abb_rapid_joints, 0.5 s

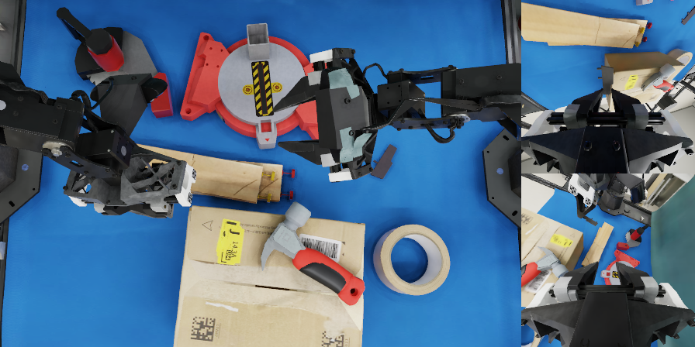R joints -4 -11 34 -3 14 -13, 19 -29 217, 7 76 -64, 93 19 32, 38. L joints -6 -13 32 -17 53 -85, -86 139 172, -22 -26 -94, -3 -96 27, 16. Camera -178 7 784, 23 0 -97, 2 -100 1
T_ROB_R: MoveAbsJ [-3.6,-11.2,33.7,-2.6,14.1,-13.1], vmax, fine, tool0;
T_ROB_R: g_MoveTo 37.9;
T_ROB_L: MoveAbsJ [-6.0,-12.6,32.1,-16.6,53.3,-84.8], vmax, fine, tool0;
T_ROB_L: g_MoveTo 16.5;

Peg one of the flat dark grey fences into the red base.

T_ROB_R: MoveAbsJ [-4.6,5.9,11.1,-5.3,31.7,-16.2], vmax, fine, tool0;
T_ROB_R: g_MoveTo 36.9;
T_ROB_L: MoveAbsJ [10.4,-20.2,45.1,-39.1,48.8,-44.1], vmax, fine, tool0;
T_ROB_L: g_MoveTo 0.0;
